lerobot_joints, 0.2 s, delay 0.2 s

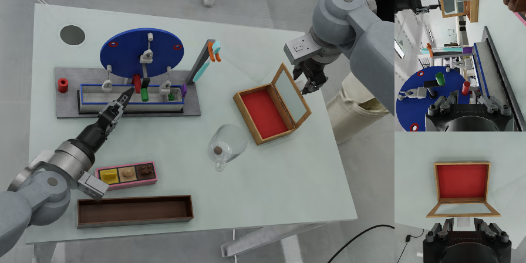R joints 19 55 -66 60 -18 -9 -83, 629 -376 145, 10 -31 -95, 96 29 1, 41. L joints 30 -48 52 -80 34 12 -27, 614 38 90, 79 -61 -7, -1 10 -99, 30. Camera 161 195 880, 40 -33 -86, -13 -94 31
{"right_j1.pos": 18.9, "right_j2.pos": 55.0, "right_j3.pos": -66.3, "right_j4.pos": 60.0, "right_j5.pos": -17.5, "right_j6.pos": -9.3, "right_j7.pos": -82.8, "right_grip.pos": 40, "left_j1.pos": 29.5, "left_j2.pos": -47.6, "left_j3.pos": 52.2, "left_j4.pos": -79.8, "left_j5.pos": 34.0, "left_j6.pos": 12.0, "left_j7.pos": -27.2, "left_grip.pos": 29}

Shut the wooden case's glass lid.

{"right_j1.pos": 20.1, "right_j2.pos": 59.6, "right_j3.pos": -74.8, "right_j4.pos": 65.5, "right_j5.pos": -15.4, "right_j6.pos": -20.1, "right_j7.pos": -81.0, "right_grip.pos": 41, "left_j1.pos": 29.5, "left_j2.pos": -47.6, "left_j3.pos": 52.2, "left_j4.pos": -79.8, "left_j5.pos": 34.0, "left_j6.pos": 12.0, "left_j7.pos": -27.2, "left_grip.pos": 28}
